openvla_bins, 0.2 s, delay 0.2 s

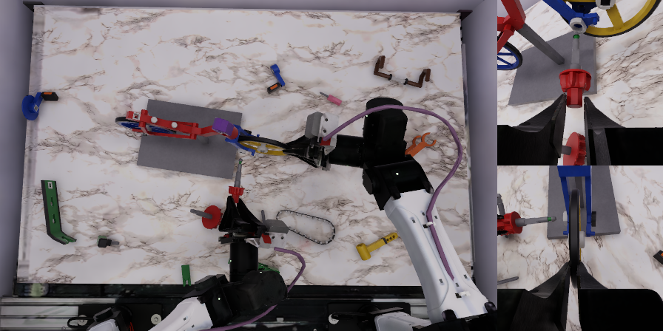R 83 -37 695, -93 -14 33, 20 -97 14, 10. L -27 80 730, 0 -96 29, 87 15 46, 15. Camera 853, 1 -8 -100

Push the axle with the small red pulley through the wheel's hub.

126 128 129 128 127 128 0 128 128 128 128 128 128 0
